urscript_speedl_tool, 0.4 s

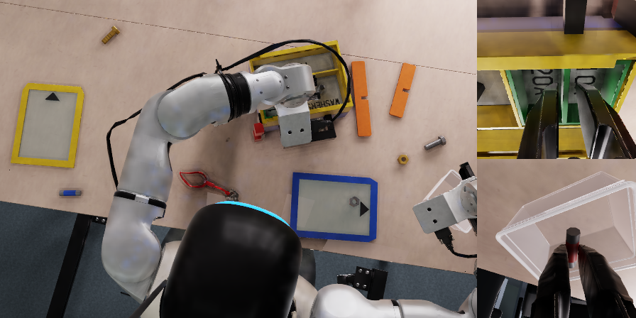R 388 871 88, 19 98 6, -39 2 92, 9. L 75 861 267, -3 99 14, -98 -1 -18, 14. Camera 920, 0 98 18, 100 0 0

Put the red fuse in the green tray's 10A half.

speedl(in_tool([0.049, 0.093, -0.076, -0.11, 0.08, -0.26]), a=5) # right
rq_move(255) # right
speedl(in_tool([-0.051, 0.092, -0.066, 0.40, 0.05, -0.02]), a=5) # left
rq_move(213) # left
